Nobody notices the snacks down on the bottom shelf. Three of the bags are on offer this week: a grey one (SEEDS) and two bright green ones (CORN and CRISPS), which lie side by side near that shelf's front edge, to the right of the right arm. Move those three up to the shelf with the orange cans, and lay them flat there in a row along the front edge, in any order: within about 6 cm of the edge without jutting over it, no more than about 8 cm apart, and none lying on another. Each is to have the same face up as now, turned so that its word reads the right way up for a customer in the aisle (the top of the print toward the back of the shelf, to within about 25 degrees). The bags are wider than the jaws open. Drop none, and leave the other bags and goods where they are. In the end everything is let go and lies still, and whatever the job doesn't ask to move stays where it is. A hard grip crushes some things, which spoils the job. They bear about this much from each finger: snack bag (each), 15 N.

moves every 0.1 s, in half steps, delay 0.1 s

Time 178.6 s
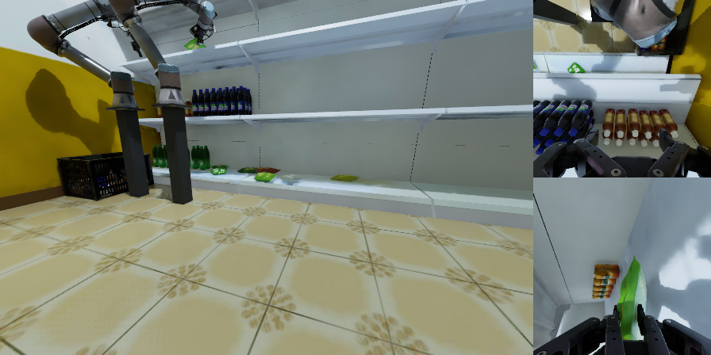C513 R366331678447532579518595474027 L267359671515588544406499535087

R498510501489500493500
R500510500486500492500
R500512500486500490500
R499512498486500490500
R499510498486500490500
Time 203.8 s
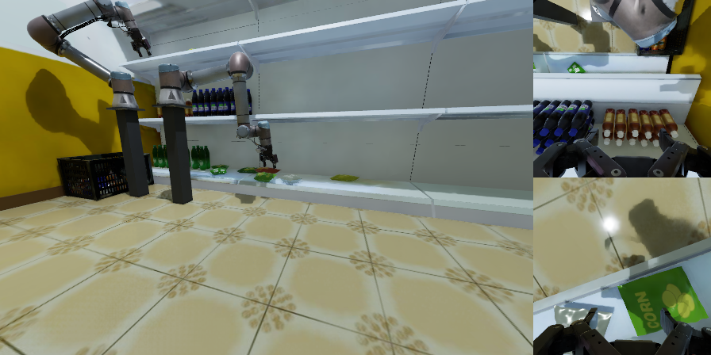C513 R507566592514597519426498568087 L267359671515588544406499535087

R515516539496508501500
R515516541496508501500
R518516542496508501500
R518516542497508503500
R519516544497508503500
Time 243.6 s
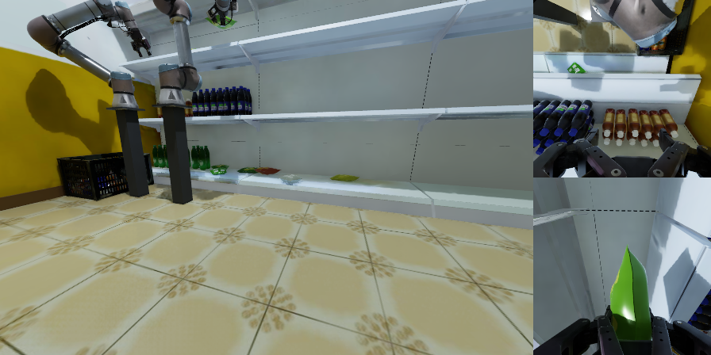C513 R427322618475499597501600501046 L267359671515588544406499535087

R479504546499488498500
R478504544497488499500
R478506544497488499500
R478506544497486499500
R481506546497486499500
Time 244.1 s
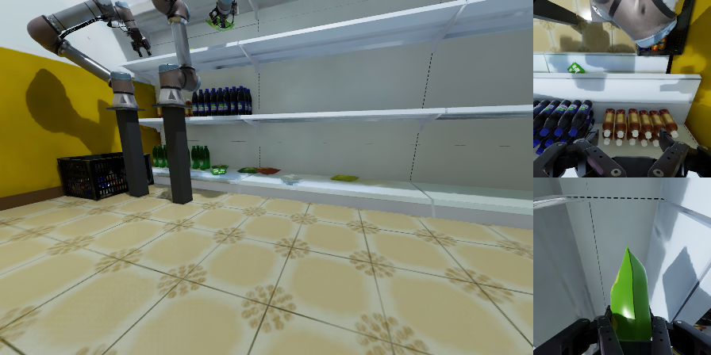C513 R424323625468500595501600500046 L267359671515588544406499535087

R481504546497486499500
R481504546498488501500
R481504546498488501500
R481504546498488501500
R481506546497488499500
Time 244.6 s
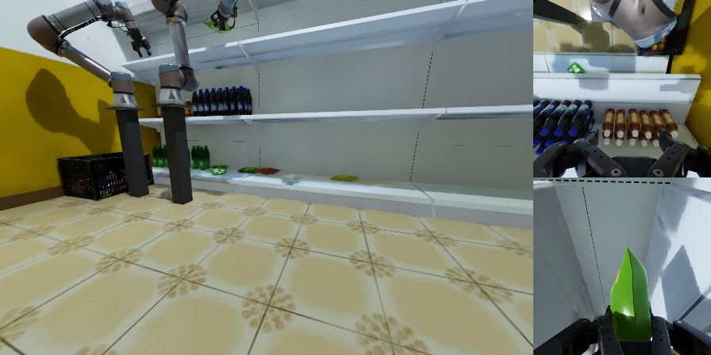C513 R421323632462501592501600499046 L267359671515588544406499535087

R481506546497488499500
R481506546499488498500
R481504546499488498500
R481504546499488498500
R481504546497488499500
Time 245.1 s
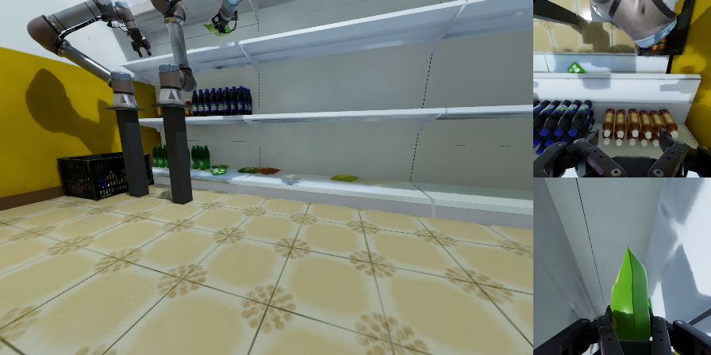C513 R418324639456502590502600499046 L267359671515588544406499535087

R481504546497488499500
R482506543497488499500
R482506543497488499500
R482506543497488499500
R481506546497488499500
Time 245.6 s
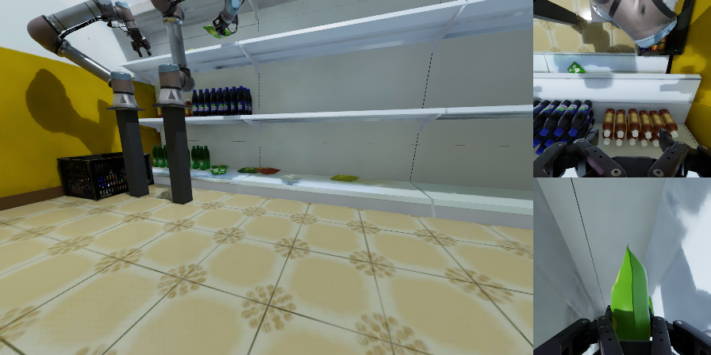C513 R415325646451503587503600498046 L267359671515588544406499535087

R481504546498488501500
R481504546498488501500
R481504546498488501500
R481504546497488499500
R483504545497488499500
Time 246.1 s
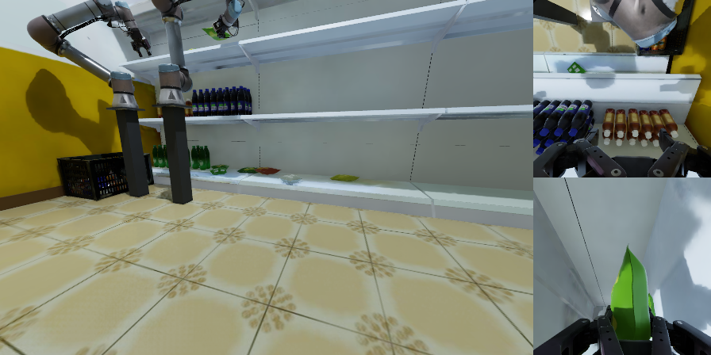C513 R412325653445504584503600497046 L267359671515588544406499535087

R485504535499490498500
R487504533499490498500
R488504530499492498500
R488504530500492500500
R489504528498492501500
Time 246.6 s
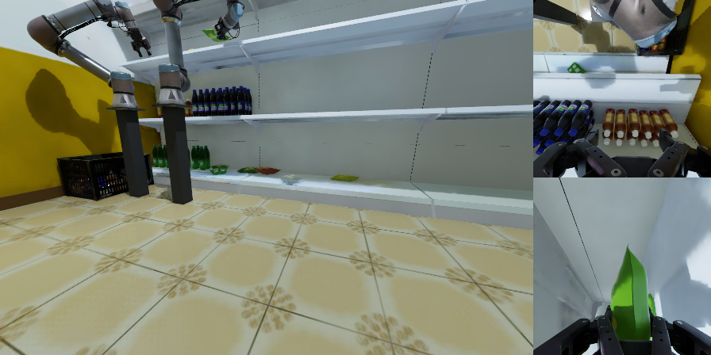C513 R410326658441505580504600496046 L267359671515588544406499535087

R489504528498492501500
R490504525498492501500
R491504522499494498500
R491504521499494498500
R493502520
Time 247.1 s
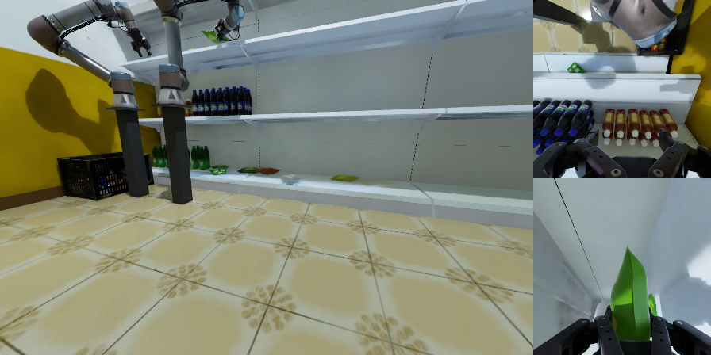C513 R408326662438506578504600495046 L267359671515588544406499535087

R494502517
R496502517500496500500
R495502515
R496502512
R496502512500496500500
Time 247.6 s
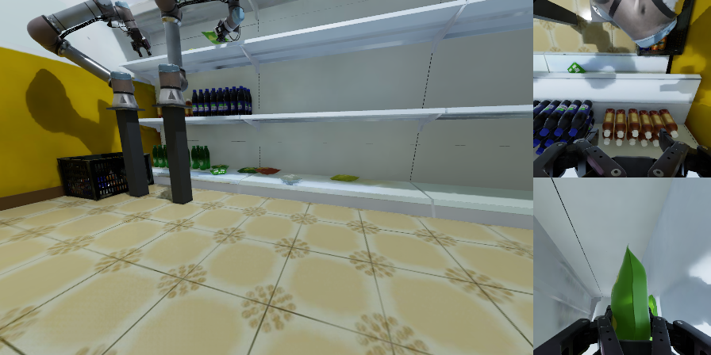C513 R407326665436506577504600495046 L267359671515588544406499535087

R497502510
R497502510
R496502508
R498502507500498500500
R498502507
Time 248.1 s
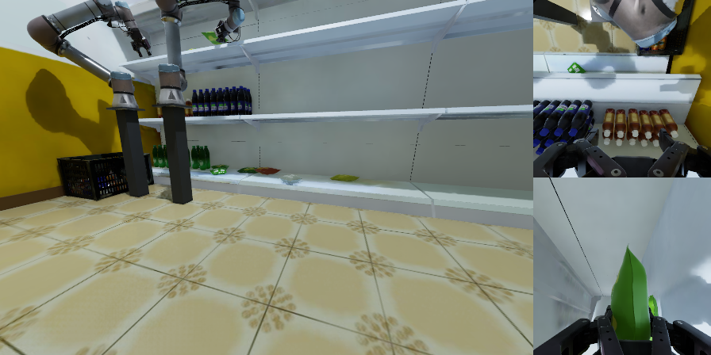C513 R406326666435506576504600495046 L267359671515588544406499535087

R498502507497498499500
R498502507
R498502507499498498500
R496502508
R496502508500496500500
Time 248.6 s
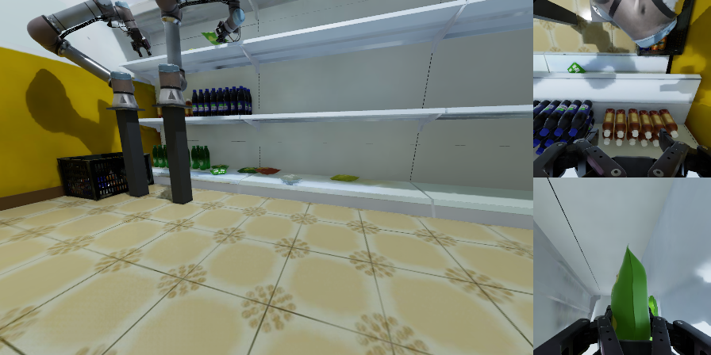C513 R406326668434507575504600495046 L267359671515588544406499535087

R498502507
R498502507
R500502504
hold
hold
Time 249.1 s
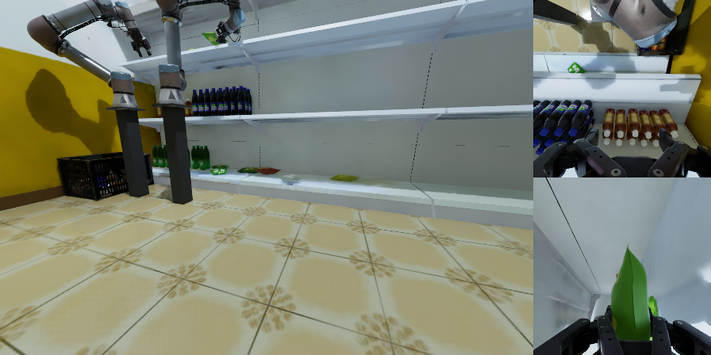C513 R406327669433507574504600495046 L267359671515588544406499535087

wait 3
R496506506496500495500
R491512510490500491500
R488518513487500488500
R484520515486500486500
R485520516487500488500
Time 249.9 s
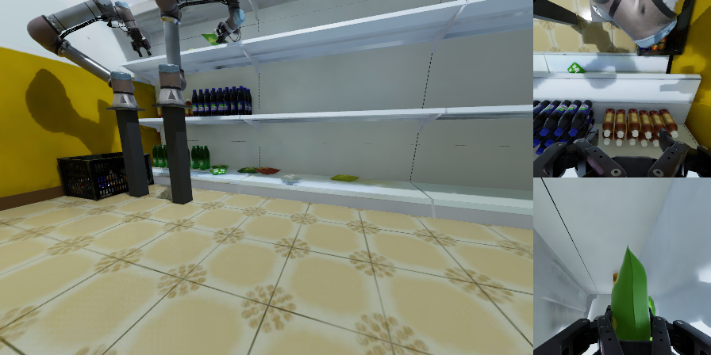C513 R405328670433511574507599492046 L267359671515588544406499535087

R485520516487500488500
R488514513490502491500
R489514511488502492500
R492514507488502490500
R492516507488500490500
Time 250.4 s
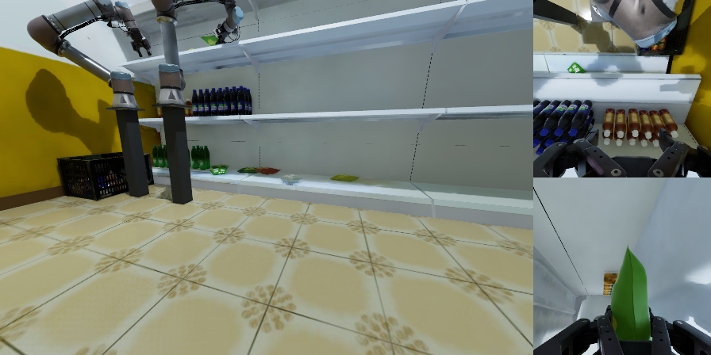C513 R403331672434520573514598485046 L267359671515588544406499535087

R493516505488500490500
R493516505489500489500
R493514505490500491500
R493514505490500491500
R495512504491500493500
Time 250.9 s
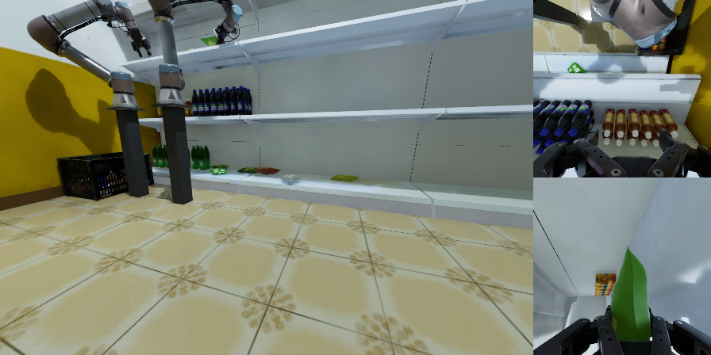C513 R402333673436528571518596479046 L267359671515588544406499535087

R494510502491500493500
R496508501493500494500
R496508501493500494500
R498508501493500494500
R498510501491500493500
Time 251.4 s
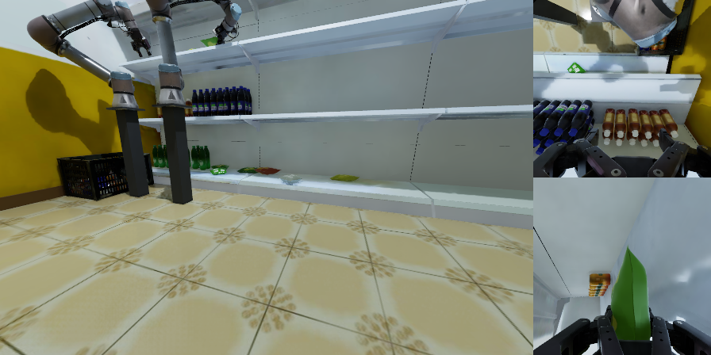C513 R402334673437533570522594475046 L267359671515588544406499535087

R497510499490500491500
R497510499490500491500
R497510499490500491500
R497510499490500491500
R497510499490500491500
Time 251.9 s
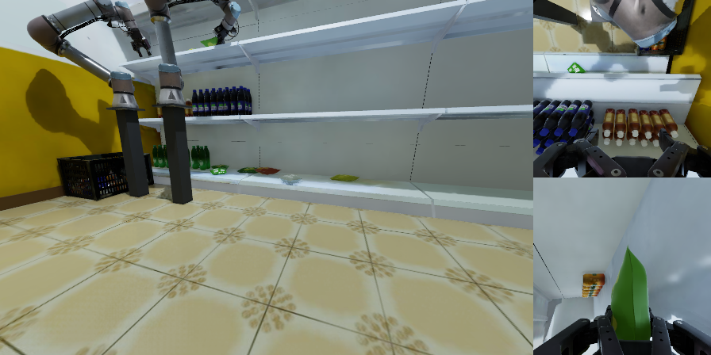C513 R402336673438539568526592471046 L267359671515588544406499535087

R499510498490500491500
R499508498491500493500
R499506498493500494500
hold
hold
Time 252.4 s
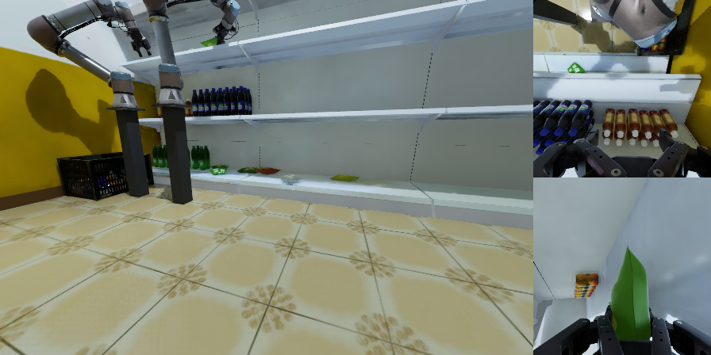C513 R402337673440545566530589467046 L267359671515588544406499535087

hold
R498500501500500500540
R498500501500500500540
R498500501500500500540
R498500501500500500540
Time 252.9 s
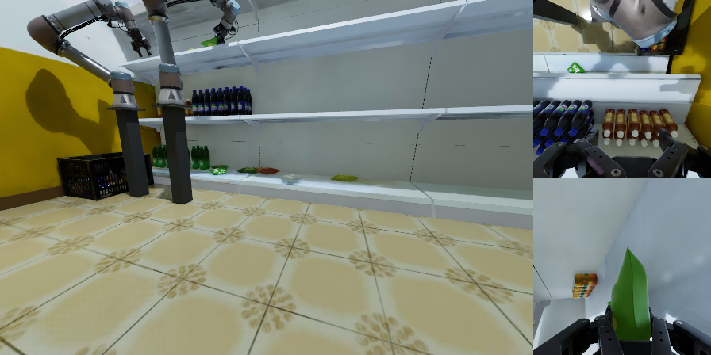C513 R402337673440546566531589466051 L267359671515588544406499535087

R500500500500500500530
R500500500500500500517
hold
hold
hold
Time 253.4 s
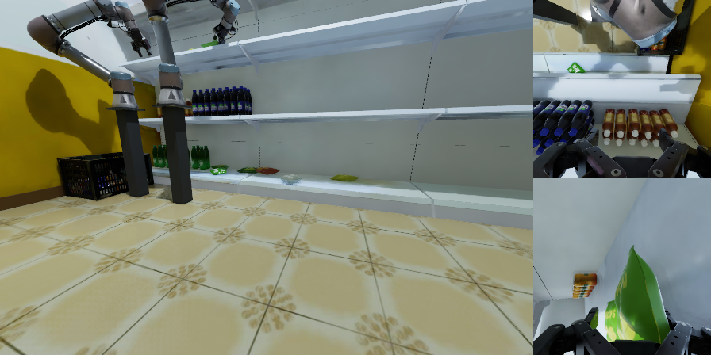C513 R402337673440546566531589466087 L267359671515588544406499535087

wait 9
R507500491
R516498481
R522496474
R527496471
R530494467
R530494467
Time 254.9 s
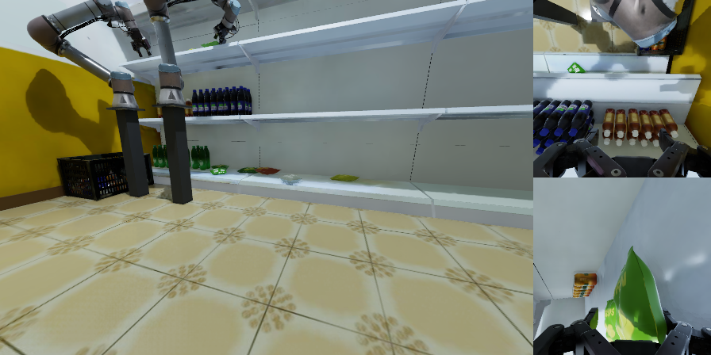C513 R404337671440546566530589466087 L267359671515588544406499535087

R529486468500502500500
R527480471497506499500
R526472471497508499500
R524468474497510499500
R521462477497512497500
